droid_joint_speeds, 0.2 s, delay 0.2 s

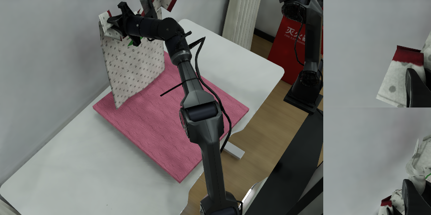R joints 10 110 -127 15 58 86, 520 -154 547, 74 37 -56, -60 -3 -80, 12. L joints -36 123 -130 61 49 28, 564 66 502, 95 9 -29, -29 -2 -96, 12. Camera -43 617 1222, 34 -44 -83, -80 -60 -1

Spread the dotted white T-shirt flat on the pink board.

[0.06, -0.33, 0.69, -0.08, 0.19, 0.19, 1.00, -0.07, -0.51, 0.93, -0.60, 0.17, 0.11, 1.00]
